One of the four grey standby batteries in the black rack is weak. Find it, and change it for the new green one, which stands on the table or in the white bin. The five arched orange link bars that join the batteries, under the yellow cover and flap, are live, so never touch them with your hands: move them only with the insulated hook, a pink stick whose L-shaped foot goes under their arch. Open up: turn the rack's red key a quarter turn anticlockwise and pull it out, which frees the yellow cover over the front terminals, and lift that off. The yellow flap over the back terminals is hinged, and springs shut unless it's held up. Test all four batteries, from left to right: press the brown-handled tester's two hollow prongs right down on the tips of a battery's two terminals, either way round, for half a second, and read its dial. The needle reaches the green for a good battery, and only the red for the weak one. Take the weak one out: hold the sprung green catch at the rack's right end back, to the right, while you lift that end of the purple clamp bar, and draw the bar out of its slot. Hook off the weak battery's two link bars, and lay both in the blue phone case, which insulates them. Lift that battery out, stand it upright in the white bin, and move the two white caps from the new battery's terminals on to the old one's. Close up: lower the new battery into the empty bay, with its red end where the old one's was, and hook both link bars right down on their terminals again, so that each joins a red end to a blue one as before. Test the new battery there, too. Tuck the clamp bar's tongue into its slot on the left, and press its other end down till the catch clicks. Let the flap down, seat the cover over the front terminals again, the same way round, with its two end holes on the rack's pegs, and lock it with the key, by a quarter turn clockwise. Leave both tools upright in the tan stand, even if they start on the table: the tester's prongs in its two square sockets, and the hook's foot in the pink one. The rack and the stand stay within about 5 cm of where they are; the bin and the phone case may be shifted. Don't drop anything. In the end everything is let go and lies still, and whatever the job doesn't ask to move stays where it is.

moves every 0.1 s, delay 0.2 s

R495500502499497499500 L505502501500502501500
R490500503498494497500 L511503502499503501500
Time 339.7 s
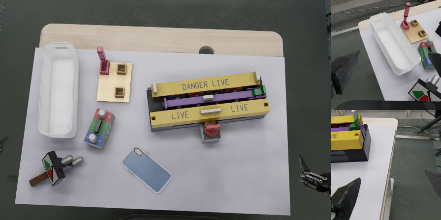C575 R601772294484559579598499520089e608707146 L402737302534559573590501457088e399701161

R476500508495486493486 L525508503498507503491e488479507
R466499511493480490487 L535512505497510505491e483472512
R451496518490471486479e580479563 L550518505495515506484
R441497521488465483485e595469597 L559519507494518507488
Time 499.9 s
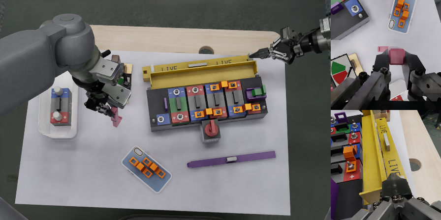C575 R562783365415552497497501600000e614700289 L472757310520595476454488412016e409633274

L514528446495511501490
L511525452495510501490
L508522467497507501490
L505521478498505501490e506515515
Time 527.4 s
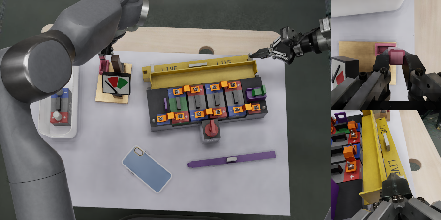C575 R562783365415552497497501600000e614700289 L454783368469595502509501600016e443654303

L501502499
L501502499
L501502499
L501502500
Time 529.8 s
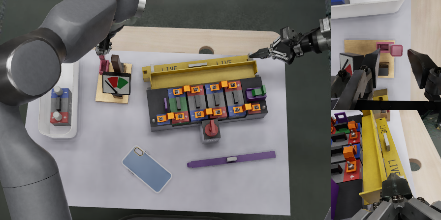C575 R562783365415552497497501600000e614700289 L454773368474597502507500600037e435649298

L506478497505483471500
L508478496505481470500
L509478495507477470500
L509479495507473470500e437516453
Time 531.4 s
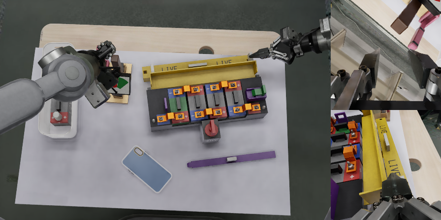C575 R562783365415552497497501600000e614700289 L465758359514584552425543451040e385668267

L501505503469470483500
L501506503470475482500
L500505504475480485500
L498505504480484488500
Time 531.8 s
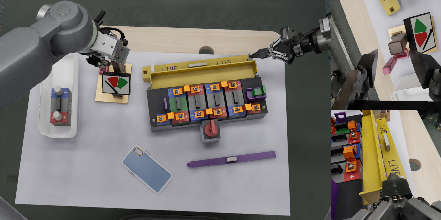C575 R562783365415552497497501600000e614700289 L469760356522596517467523408043e393669278

L500503502487490491500
L498502503492494494500
L500501501496497497500
hold
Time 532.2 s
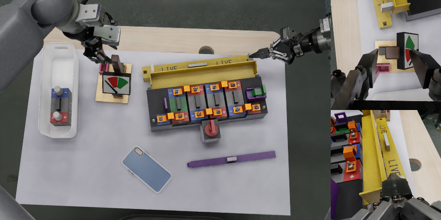C575 R562783365415552497497501600000e614700289 L469762356538593498489502401043e396674282

hold
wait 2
L501507500
L502514500
L501526499
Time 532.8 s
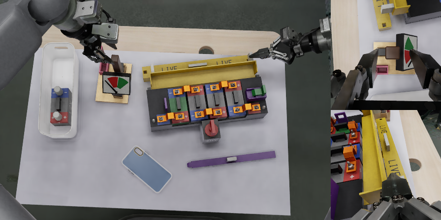C575 R562783365415552497497501600000e614700289 L469762356538592497490501400043e396675283

L499534499
L498529499
L499520499
L499509501500500501460
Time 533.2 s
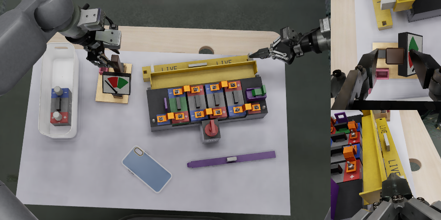C575 R562783365415552497497501600000e614700289 L470772356539592497490501400043e397678284

L499504500500500501460
L499500501500500500467
L499500500500501500479
L499500500500501500479
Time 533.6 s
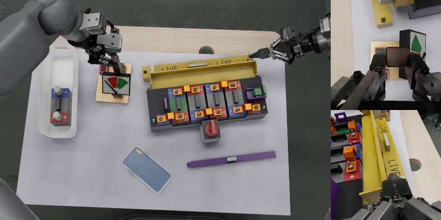C575 R562783365415552497497501600000e614700289 L470775356538592497490501400022e397680285

L499500500500500500479
hold
hold
hold
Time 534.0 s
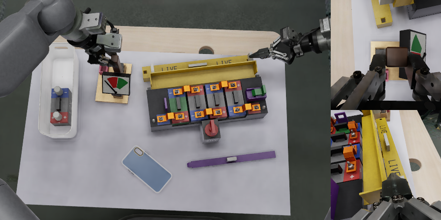C575 R562783365415552497497501600000e614700289 L470775356538592497490501401022e397680285

hold
L499494500
L500489500
L500481501
L501476501
L502473502
L503474501
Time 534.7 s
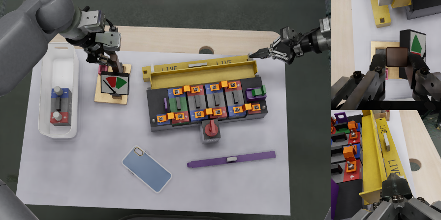C575 R562783365415552497497501600000e614700289 L469770356538592496490500400022e397678284

L512472497501499500490
L519471492501498500490
L532463485501497499490
L540457481501496499490
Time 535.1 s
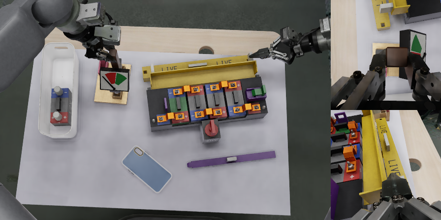C575 R562783365415552497497501600000e614700289 L472761354537593497493500400022e396673283

L548462476501496499490e506476501
L552471473501495499490e510476504
L552488469501495501490
L554498468501495501490
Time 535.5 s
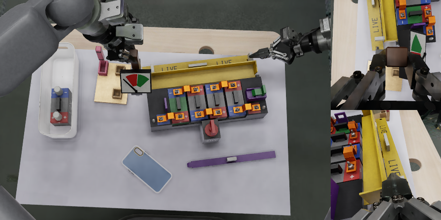C575 R562783365415552497497501600000e614700289 L487748348539592500501500400022e398667283

L547505470500496501490
L534506478501496502490
L520512488501497501490
L512516491
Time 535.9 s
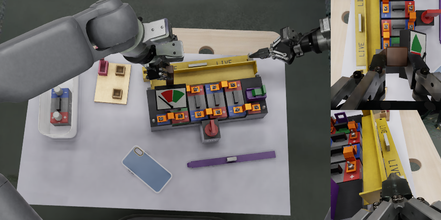C575 R562783365415552497497501600000e614700289 L509748337539592504510500400022e407655287

L505516496e513487502
L503514497e515481501
L497506502
L498501503
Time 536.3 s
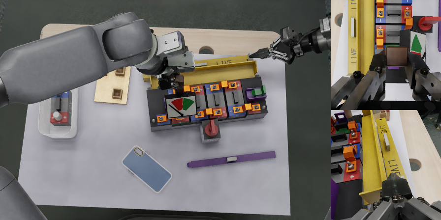C575 R562783365415552497497501600000e614700289 L514754334539592504511500401022e412650289

L501498502
L502497502
L501497502
L501497501
L501498501
L502498501
L502498501
L501498501
L501498501
L501498501
L502498501
L502498501
L501498501
L501498501
L501498501
L501498501
L501498501
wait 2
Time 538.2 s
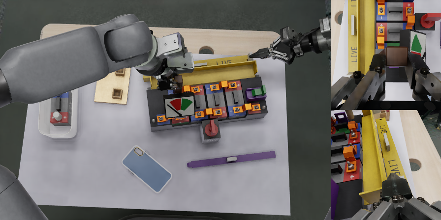C575 R562783365415552497497501600000e614700289 L513755334538592505511500401022e414648289

hold
L502503500
L503505500
L502509500e511489501
L500511500e514485500
L495511501
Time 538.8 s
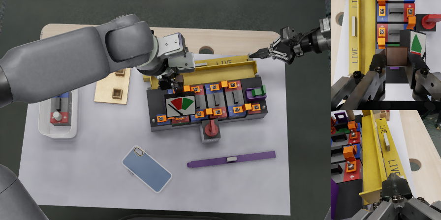C575 R562783365415552497497501600000e614700289 L515756334539592504511500401022e415647289

L494514500
L492516498e511490500
L490518497e513487499
L487516497499499503490
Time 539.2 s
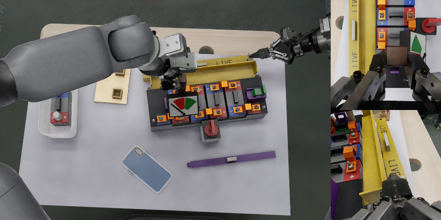C575 R562783365415552497497501600000e614700289 L516756335541591505511501401022e418644289

L487515497499498503490
L488515497499499503490
L488515497499499504490
L488515497499499504490
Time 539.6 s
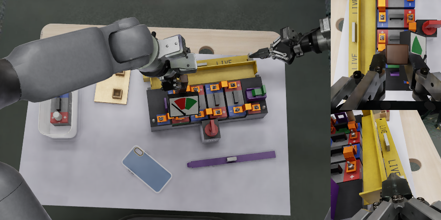C575 R562783365415552497497501600000e614700289 L516757335542591506511501401022e421640288

L488515497499499504490
L488515497499499504490
L488515497499499504490
L487515497499499504490
L487515497499499503490
L488515497499499503490
L488515497499499504490
L488515497499499504490
L488515497499499504490
L488514497499499504490
L488514497499499504490
L488511497499499502490
L489508498
L490504498499500500490e501493496
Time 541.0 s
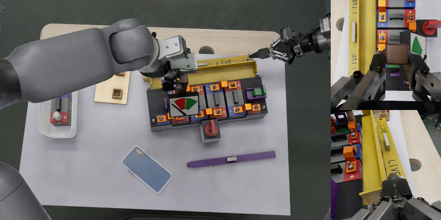C575 R562783365415552497497501600000e614700289 L516757335542591506511502401022e421640288

L498495499499500497490e501490494
L498493500500500497490
L500493500
L499497499
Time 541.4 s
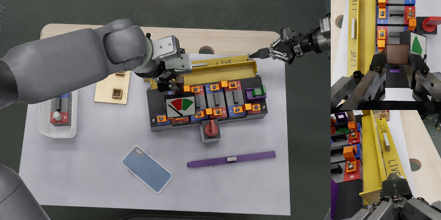C575 R562783365415552497497501600000e614700289 L514756335544590506512501401022e420638287

hold
hold
hold
hold
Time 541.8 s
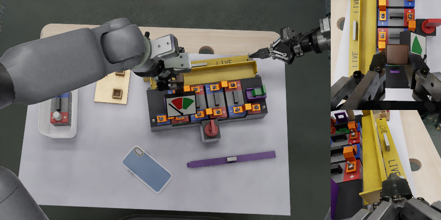C575 R562783365415552497497501600000e614700289 L514756335544590506512501401022e420638286

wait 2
L499503500
L499505500
L499508500
L499510500
L499510499
L499509499e506499502
L498509498e506498502
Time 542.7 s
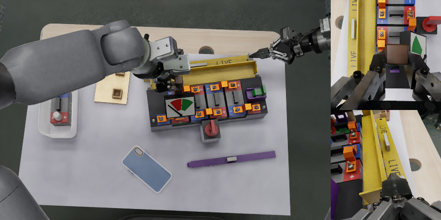C575 R562783365415552497497501600000e614700289 L513758335544590506512501401022e420639287

L497508498
L497506498
L498505498
L498505498
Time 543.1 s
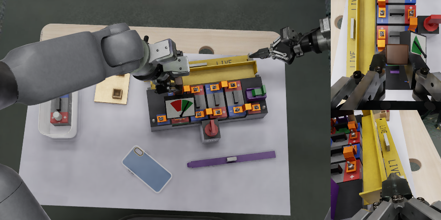C575 R562783365415552497497501600000e614700289 L513760335545589506511501401022e421639287

L498505498
L498505498
L498505498
L498505498
L498505498
L498505498
L498505498
L498505498
L498505498
L498499498
L498492498
L496484500
L494478501
L484478509500502500490
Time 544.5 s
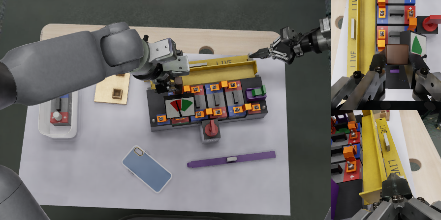C575 R562783365415552497497501600000e614700289 L513758334544590506511501401022e420637286

L475480516500504499490
L461480526501504500490
L455478529501505500490
L454487531501505500490
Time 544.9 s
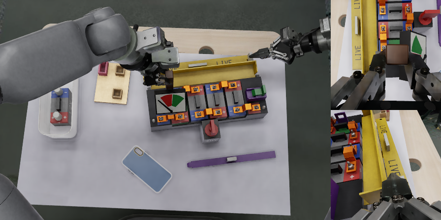C575 R562783365415552497497501600000e614700289 L503749337544590502505500400022e416635281

L454499531501504500490
L454518529500504500490
L454531527500505500490
L458537524500504500490e491531515
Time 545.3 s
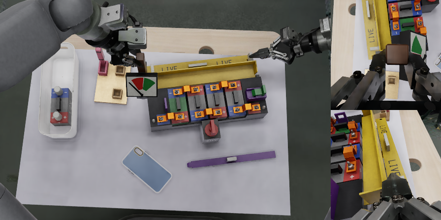C575 R562783365415552497497501600000e614700289 L487746346545589500497501400022e412637280

L463535521500503500490e493531515
L479532514
L489532509
L496525503
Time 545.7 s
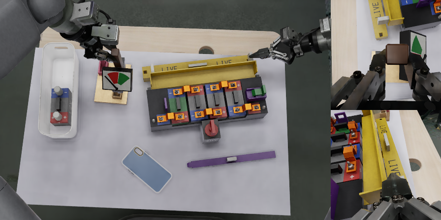C575 R562783365415552497497501600000e614700289 L471760354544590497491501400022e409647284

L498518501
L500507501
L500503501
hold
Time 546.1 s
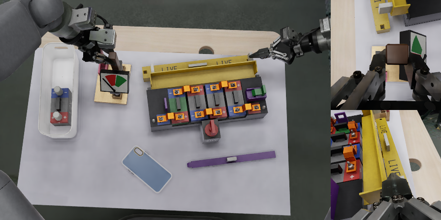C575 R562783365415552497497501600000e614700289 L469768355545589497491501400022e409652287

hold
L500501501500501500490
L499501501
L499503501
L500505500
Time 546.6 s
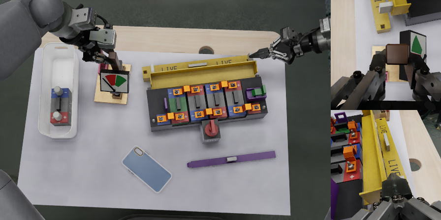C575 R562783365415552497497501600000e614700289 L469768355545589497490501400022e409652287

L500504500
L500504500
L500505501
L501505500
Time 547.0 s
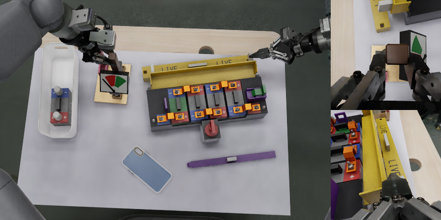C575 R562783365415552497497501600000e614700289 L469770355545589496490501401022e410653288

L501505500
L500505500
L500506500
L500505501
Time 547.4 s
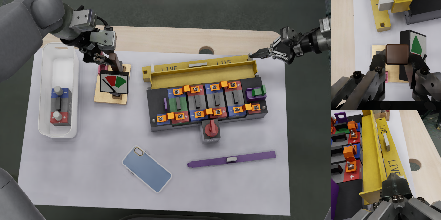C575 R562783365415552497497501600000e614700289 L469771355545589496490501401022e410653288

L501506500
L501505500
L501506500
L500505500
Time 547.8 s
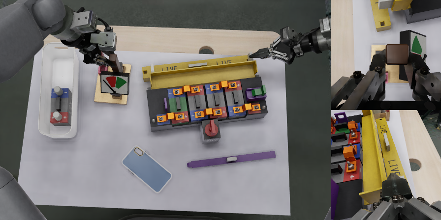C575 R562783365415552497497501600000e614700289 L469773356545589496490501401022e410654289

L500505500
L501505501
L501506501
L501504501
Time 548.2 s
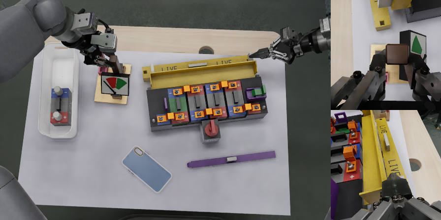C575 R562783365415552497497501600000e614700289 L469775356545589496490501401022e410655289

L500501500
hold
hold
L501500500500500501523
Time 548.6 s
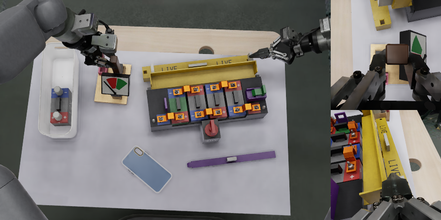C575 R562783365415552497497501600000e614700289 L469776356544589496490501401022e410656290

L501500500500500501523
L500500500500500500521
L500501500500500500508
hold
hold
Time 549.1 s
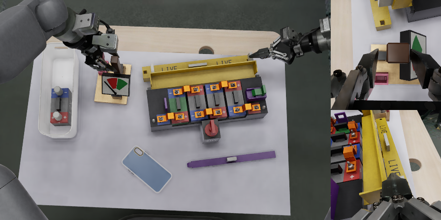C575 R562783365415552497497501600000e614700289 L469776356544590496490501401043e411655290

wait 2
L499495500
L499488500
L500476500
L500468500
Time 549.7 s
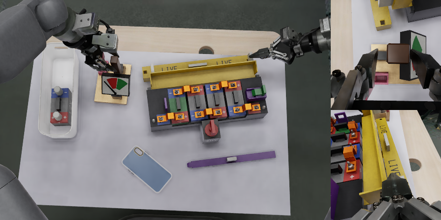C575 R562783365415552497497501600000e614700289 L469775356544590496490501401043e411655290

L505473497
L510483493
L522495481500498499500
L532500474500497498500
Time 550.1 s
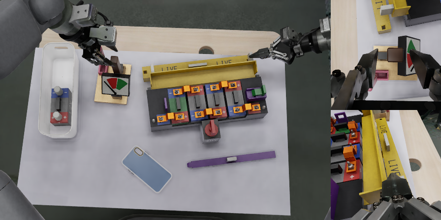C575 R562783365415552497497501600000e614700289 L470765355544590496490501401043e410649286

L544504461499498498500
L551506455499498498500
L555506450499498498500e497502499
L555506449499498499500e499506503
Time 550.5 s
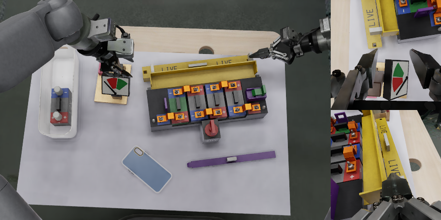C575 R562783365415552497497501600000e614700289 L483766346545589500496502400043e409647285

L557506449498498498494
L556507449498498498494
L554508449499498498492
L554507449499498498495
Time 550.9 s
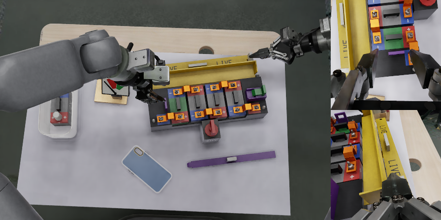C575 R562783365415552497497501600000e614700289 L506768330547588502501502400041e411648286

L554507448499498499494
L554507450499498499500
L550514452499498498494
L546521456499498498500
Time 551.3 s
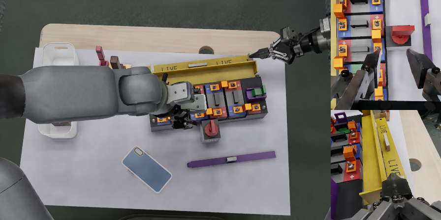C575 R562783365415552497497501600000e614700289 L528770313548587505507502400034e420651294

L537534462498499499495e542529523
L532541468498499499500e540537521
L521541478
L516535482
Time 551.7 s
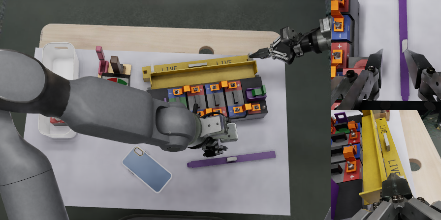C575 R562783365415552497497501600000e614700289 L547782298550586507510502401028e436662304

L510524491500499500500e508532506
L506516494e500529504
L504507497
L502502499
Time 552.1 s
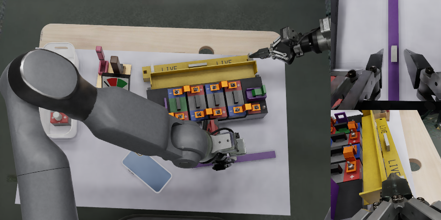C575 R562783365415552497497501600000e614700289 L552792293550586507511501401027e443673308

hold
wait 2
L500506500
L499511500
L499521500
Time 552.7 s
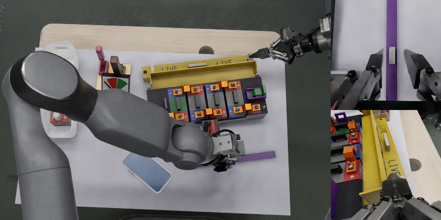C575 R562783365415552497497501600000e614700289 L553794292550586507511501401027e443677308

L499528500e499529501
L499525499e497528500
L499517499
L500507500499499500473
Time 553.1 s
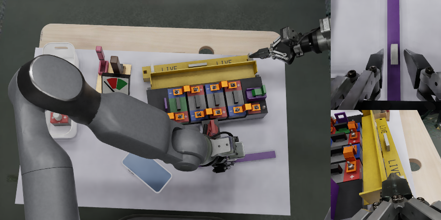C575 R562783365415552497497501600000e614700289 L552802293550586507511501401027e443683308

L500503500499500500473
L500501499500500500482
L500500500500500500492
L499500499500500500492
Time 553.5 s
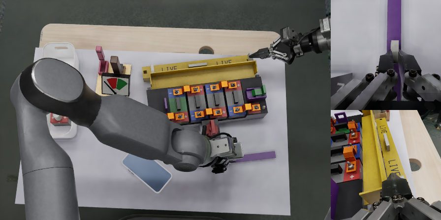C575 R562783365415552497497501600000e614700289 L553804293550586507512501401009e443687308

L500500498500500500492
L500500498
hold
L500500498
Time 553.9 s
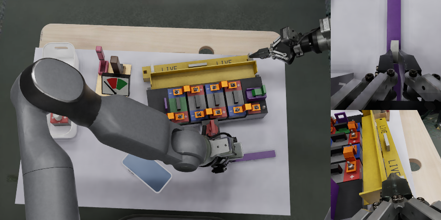C575 R562783365415552497497501600000e614700289 L552804293550586507512501401009e443687308

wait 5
L500494500
L500488500
L498471508
L496459516500500499492
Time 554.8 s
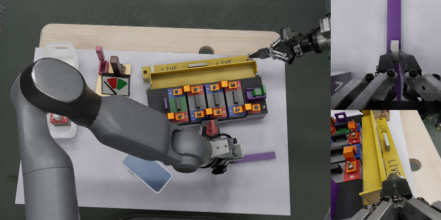C575 R562783365415552497497501600000e614700289 L552803292550586506512501401009e442685308

L496444523
L495437525501500498492
L495440529502500497492
L493448529502500497492
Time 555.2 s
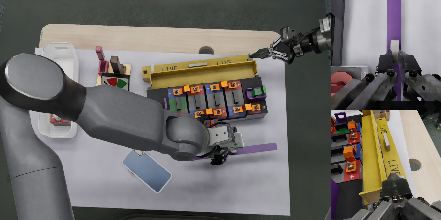C575 R562783365415552497497501600000e614700289 L550787297550586506512499401009e436674306

L491466534501500497492e486463486
L490478539e492469488
L482497553502499498492
L482506560502499497492
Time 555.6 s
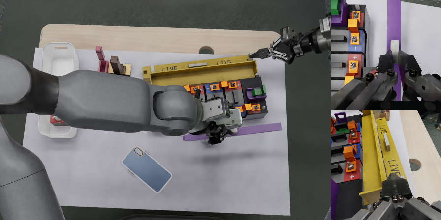C575 R562783365415552497497501600000e614700289 L547769308554584505511499401009e428661301

L481514555500498498492
L485513547500498498492
L490518531
L493523518
